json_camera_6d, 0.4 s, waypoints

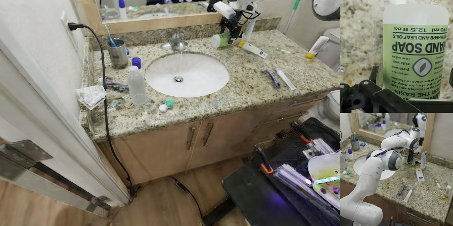R 317 -422 944, -9 62 78, -35 -75 56, 88. Camera 509, 3 -61 -79
{"arm": {"position": [0.317, -0.422, 0.944], "rotation": [-0.932, 0.219, -0.288, -0.349, -0.753, 0.558], "gripper": 0.088}}

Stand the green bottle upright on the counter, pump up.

{"arm": {"position": [0.318, -0.422, 0.940], "rotation": [-0.927, 0.228, -0.298, -0.363, -0.750, 0.553], "gripper": 0.088}}
